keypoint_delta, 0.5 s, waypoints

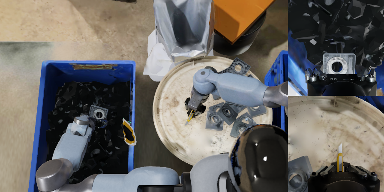R 211 1707 570, -9 99 -15, -87 0 50, 16. L -216 1751 584, 13 85 51, -96 -2 28, 80. Camera 1718, 0 93 36, 100 0 0

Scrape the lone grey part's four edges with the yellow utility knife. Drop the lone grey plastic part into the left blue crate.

R500505499486500507514500492 L496507500536503488459502510
